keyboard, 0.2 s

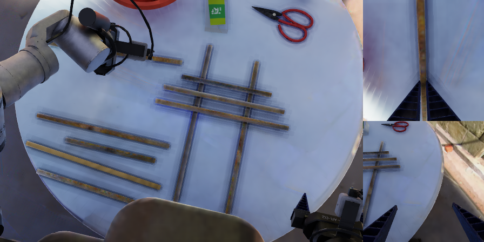R 316 1012 42, 15 71 69, 98 0 -21, 103. L -170 1128 422, 18 95 25, -15 28 -95, 11. Camera 1143, 0 98 21, 100 0 0

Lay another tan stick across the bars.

L> x11
